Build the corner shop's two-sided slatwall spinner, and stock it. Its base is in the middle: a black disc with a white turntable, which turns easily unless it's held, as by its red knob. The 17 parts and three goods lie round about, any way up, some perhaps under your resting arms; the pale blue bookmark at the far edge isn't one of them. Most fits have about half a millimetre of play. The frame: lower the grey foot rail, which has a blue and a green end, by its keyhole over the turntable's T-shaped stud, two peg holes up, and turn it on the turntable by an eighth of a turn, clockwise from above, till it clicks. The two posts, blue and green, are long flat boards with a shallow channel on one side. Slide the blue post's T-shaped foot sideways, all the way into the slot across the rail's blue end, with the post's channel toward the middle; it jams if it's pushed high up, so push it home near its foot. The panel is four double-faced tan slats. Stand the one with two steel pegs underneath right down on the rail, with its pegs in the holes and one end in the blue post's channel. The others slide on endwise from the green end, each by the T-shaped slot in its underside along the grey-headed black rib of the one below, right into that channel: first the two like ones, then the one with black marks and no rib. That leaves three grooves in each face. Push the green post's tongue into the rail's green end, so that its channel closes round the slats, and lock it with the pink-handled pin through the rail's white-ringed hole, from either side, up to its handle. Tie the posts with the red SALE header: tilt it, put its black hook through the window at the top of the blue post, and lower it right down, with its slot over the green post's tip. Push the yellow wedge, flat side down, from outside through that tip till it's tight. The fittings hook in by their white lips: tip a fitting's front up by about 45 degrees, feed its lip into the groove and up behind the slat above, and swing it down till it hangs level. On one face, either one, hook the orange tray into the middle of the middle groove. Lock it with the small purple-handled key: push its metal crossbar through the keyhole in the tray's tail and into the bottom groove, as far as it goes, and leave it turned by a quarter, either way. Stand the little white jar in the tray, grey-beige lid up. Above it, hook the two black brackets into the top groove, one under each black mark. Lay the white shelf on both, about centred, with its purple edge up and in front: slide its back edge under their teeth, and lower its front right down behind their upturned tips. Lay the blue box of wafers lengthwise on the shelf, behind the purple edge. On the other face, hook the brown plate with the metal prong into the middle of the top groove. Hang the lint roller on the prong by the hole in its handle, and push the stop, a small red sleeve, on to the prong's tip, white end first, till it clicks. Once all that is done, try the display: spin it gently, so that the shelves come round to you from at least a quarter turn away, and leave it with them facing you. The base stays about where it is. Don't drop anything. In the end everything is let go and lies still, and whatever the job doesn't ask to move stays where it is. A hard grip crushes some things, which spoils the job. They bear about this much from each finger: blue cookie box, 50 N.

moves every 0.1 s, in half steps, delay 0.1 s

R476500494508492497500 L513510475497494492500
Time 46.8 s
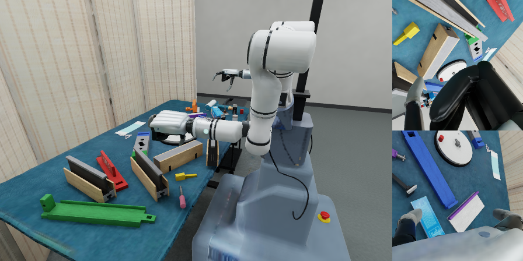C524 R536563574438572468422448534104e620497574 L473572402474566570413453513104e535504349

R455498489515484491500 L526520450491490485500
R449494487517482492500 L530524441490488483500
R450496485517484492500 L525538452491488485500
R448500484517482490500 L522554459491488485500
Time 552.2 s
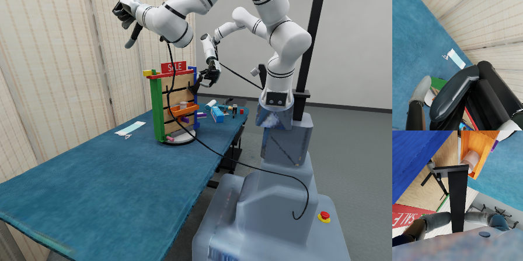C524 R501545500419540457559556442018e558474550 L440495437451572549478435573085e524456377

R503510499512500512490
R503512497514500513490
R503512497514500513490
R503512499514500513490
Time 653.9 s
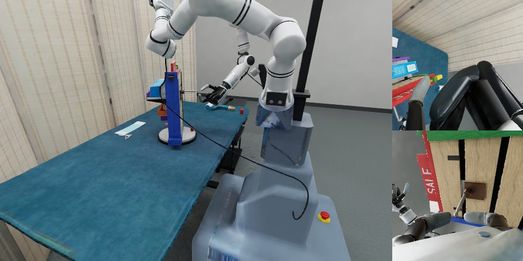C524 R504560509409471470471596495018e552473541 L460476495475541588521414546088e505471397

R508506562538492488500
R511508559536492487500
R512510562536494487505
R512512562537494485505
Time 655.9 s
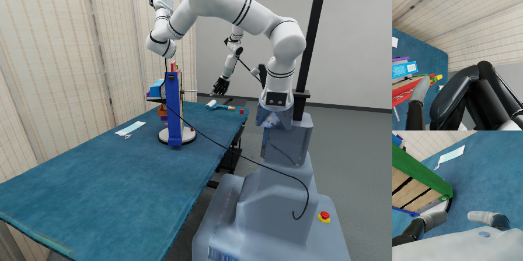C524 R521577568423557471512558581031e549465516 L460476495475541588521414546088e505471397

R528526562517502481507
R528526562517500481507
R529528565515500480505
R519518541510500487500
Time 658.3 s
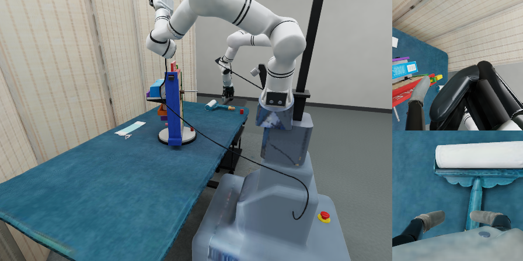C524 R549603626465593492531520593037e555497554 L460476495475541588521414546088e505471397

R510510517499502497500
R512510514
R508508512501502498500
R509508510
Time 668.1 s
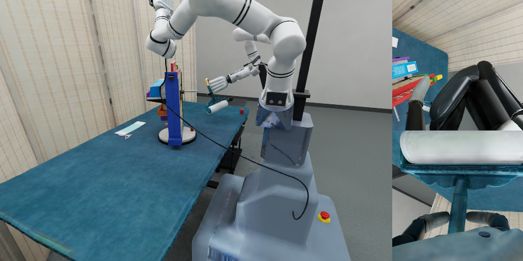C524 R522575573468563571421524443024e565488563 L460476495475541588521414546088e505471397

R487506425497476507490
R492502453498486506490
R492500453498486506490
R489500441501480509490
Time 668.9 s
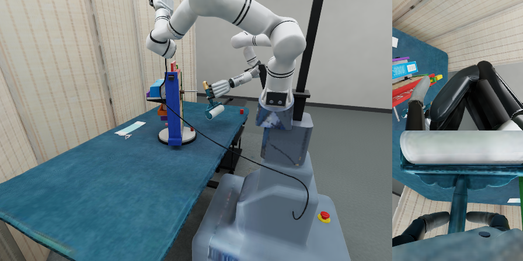C524 R518576549444559558437516424024e563497562 L460476495475541588521414546088e505471397

R490500426498476510490
R495500456499486506490
R493498456501486509490
R489496439501480513490
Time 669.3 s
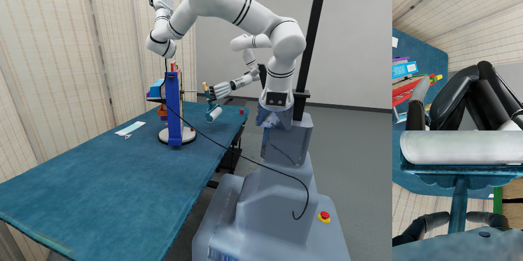C524 R516576538433555550447513416024e562502561 L460476495475541588521414546088e505471397

R490498428499478513490
R491498431502478516490
R490496428504476517490
R493498436501478513490
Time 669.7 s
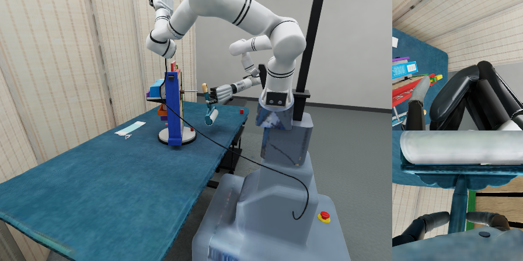C524 R514576525421546540460510409024e559508558 L460476495475541588521414546088e505471397

R493500436502478516490
R494500434505478518490
R495500441503480514490
R492502453503484514490e498518490
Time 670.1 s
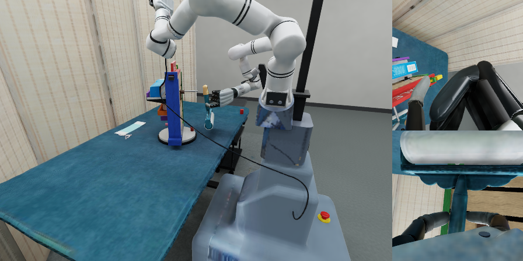C524 R513576512411536528474509404024e557513554 L460476495475541588521414546088e505471397

R489502460503486512490e499516491
R491502466502488510490
R492500473503492508490
R489500484500496504490
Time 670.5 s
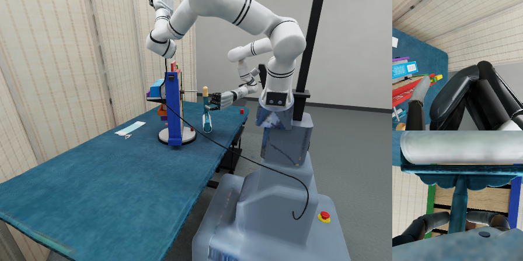C524 R511576505406528520482510402024e556516552 L460476495475541588521414546088e505471397

R485500496
R483500499
R484498497
R484498497
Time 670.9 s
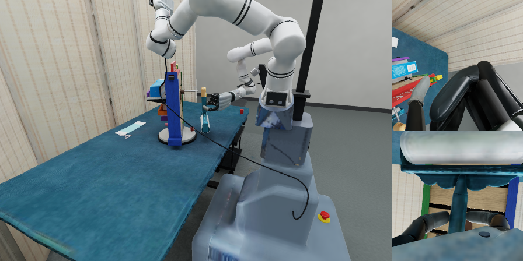C524 R508576503406527519483509402024e555516551 L460476495475541588521414546088e505471397

R483498499
R488500502
R494498499
hold
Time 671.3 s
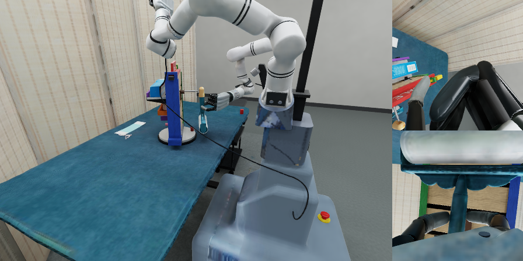C524 R506576503406527519483509402024e555516550 L460476495475541588521414546088e505471397

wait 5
R504498500
R507496499497500501490
R504498500
hold
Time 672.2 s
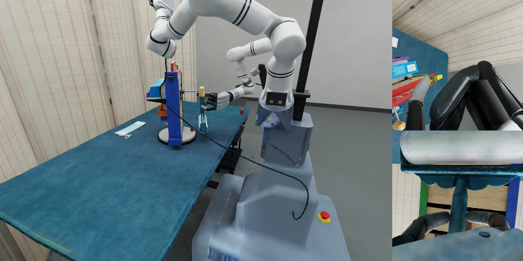C524 R506576503405527519483509402024e555516550 L460476495475541588521414546088e505471397

hold
hold
R494500499
R483500499
R476500500
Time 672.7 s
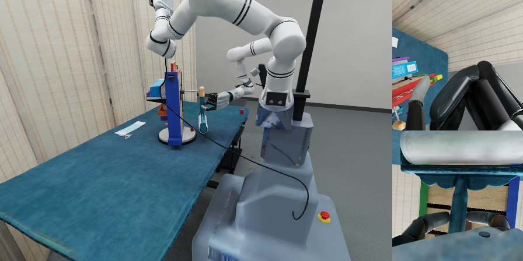C524 R506576503406527518483508402024e555516550 L460476495475541588521414546088e505471397

R474500500
R476500500
R480498500
R485500500
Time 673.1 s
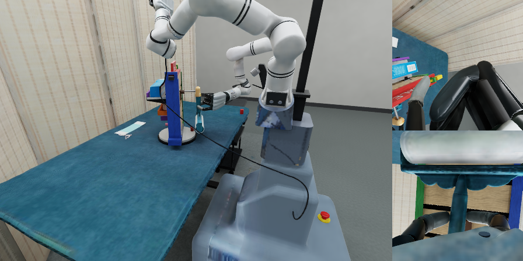C524 R501576503405527518483508402024e553515549 L460476495475541588521414546088e505471397

R485500500
R483500499
R483500499
R489500500
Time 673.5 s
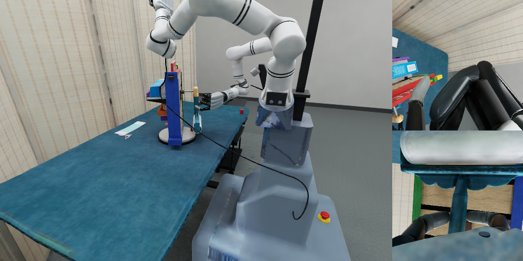C524 R498576503405527518483508402024e553515548 L460476495475541588521414546088e505471397

R496500500
hold
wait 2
R487500499
R477500499
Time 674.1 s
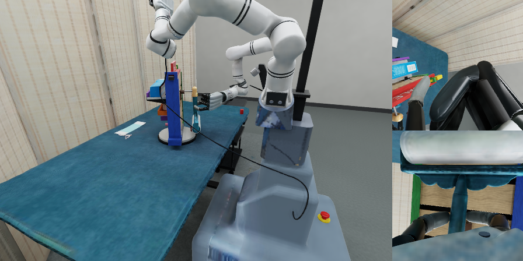C524 R497576503405527518483508402024e552514548 L460476495475541588521414546088e505471397

R471500501
R474500500
R483500499
R487502499
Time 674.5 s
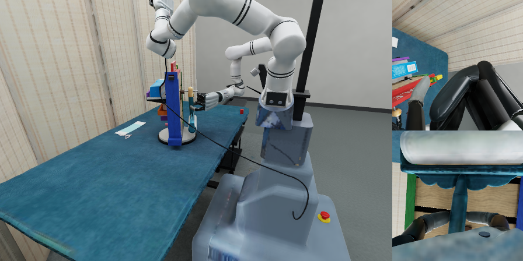C524 R492576503405527518483508402024e551514546 L460476495475541588521414546088e505471397

R487504501
R485502500
R491506501
R498512499
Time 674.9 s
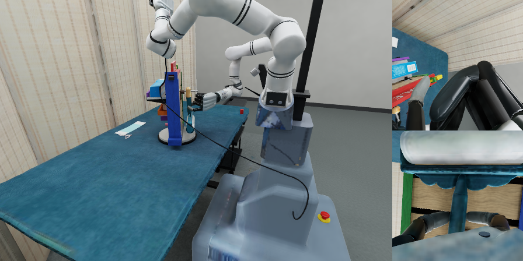C524 R489577503405527518483508402024e551515545 L460476495475541588521414546088e505471397

R502512501
R502506501
hold
hold
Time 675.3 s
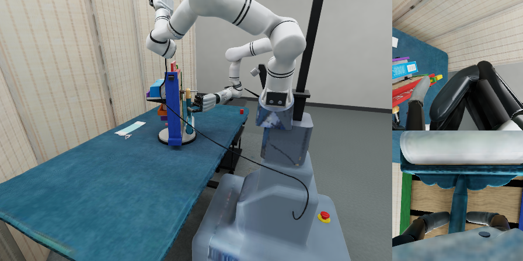C524 R489578503405526518483508402024e551516545 L460476495475541588521414546088e505471397

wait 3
R500502500500500500524
R500500500500500500524
R500500500500500500516
R500500500500500500506
hold
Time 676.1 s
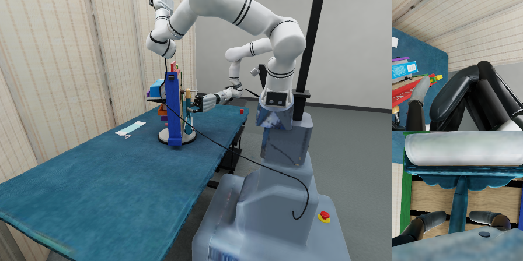C524 R489578503405527518483508402035e551516545 L460476495475541588521414546088e505471397

hold
hold
R527492494
R555484489
R560484493493504495500
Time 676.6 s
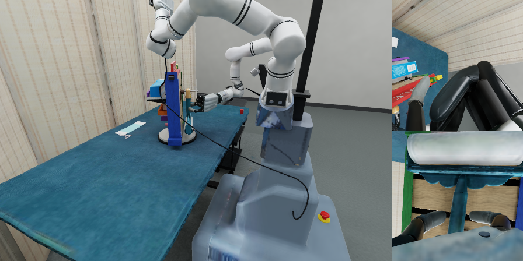C524 R493577502405526518483509402035e552516546 L460476495475541588521414546088e505471397

R550486500490510493500
R541492516484518491500
R537498529478526486500
R537500544476528485500
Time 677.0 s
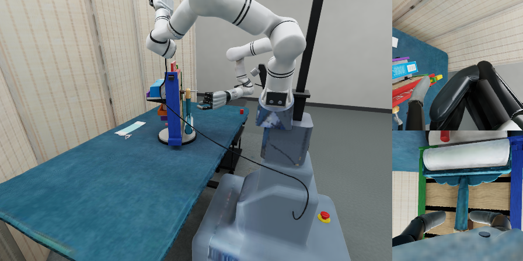C524 R503575503409533524475501403035e555516549 L460476495475541588521414546088e505471397

R543502551476528485500
R545504558478528486500
R547506557479524489500
R532504542486516492500
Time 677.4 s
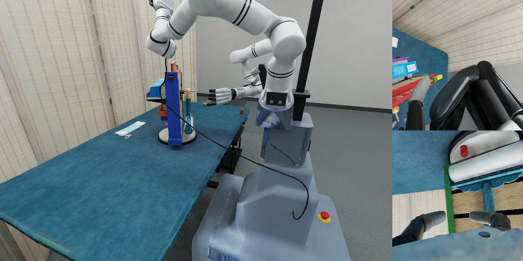C524 R512575513419547534456489411035e561520555 L460476495475541588521414546088e505471397

R532504542486516492505
R539504552482520490505
R536506548487518490500
R536506548486518492500e546502531
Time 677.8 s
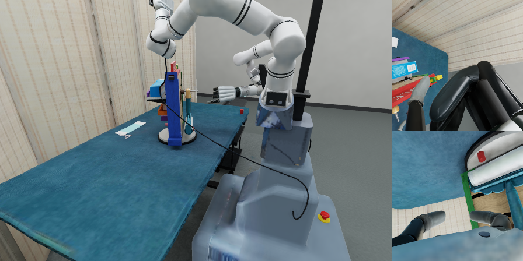C524 R519577522427556538444482419036e568522560 L460476495475541588521414546088e505471397

R542508553484520491500e555500535
R539508552487518490500
R537506551486518492500
R541508557484520491500
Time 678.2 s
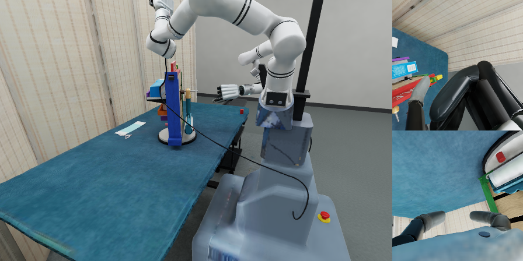C524 R527578532436565540433478429036e577522566 L460476495475541588521414546088e505471397

R542510555486518492500
R540508554488518493500e554484526
R543510558487518490500e558478527
R541510557487518490500
